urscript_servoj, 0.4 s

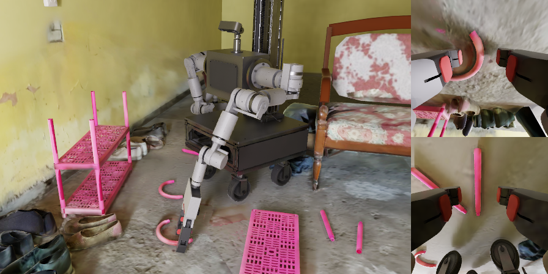R joints -104 94 -98 -112 7 125 -60, -225 -513 96, -1 1 -100, -94 34 2, 106. L joints -5 79 86 -66 -15 -19 54, 557 321 25, 21 -13 -97, 52 85 0, 106. Camera 1239 1547 1042, -52 -78 -34, -83 56 0
servoj([-1.8146, 1.6416, -1.7049, -1.9497, 0.1151, 2.1731, -1.0450]) # right
rq_move(0) # right
servoj([-0.0951, 1.3736, 1.5009, -1.1571, -0.2602, -0.3308, 0.9400]) # left
rq_move(0) # left

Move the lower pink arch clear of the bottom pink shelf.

servoj([-1.8119, 1.6415, -1.7067, -1.9451, 0.1143, 2.1724, -1.0444]) # right
servoj([-0.0920, 1.3659, 1.4906, -1.1727, -0.2596, -0.2992, 0.9428]) # left
